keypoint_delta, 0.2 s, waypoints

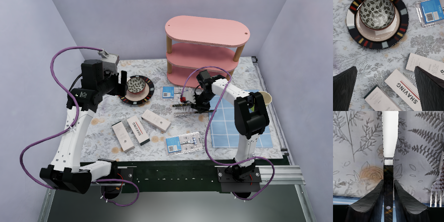R 158 900 516, -38 92 -5, -5 3 100, 11. L -222 640 503, 22 55 81, 97 0 -26, 70. Camera 943, -2 87 50, 100 2 0

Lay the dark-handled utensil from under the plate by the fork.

R494493502493497515493495493 L501501501502501499493501501
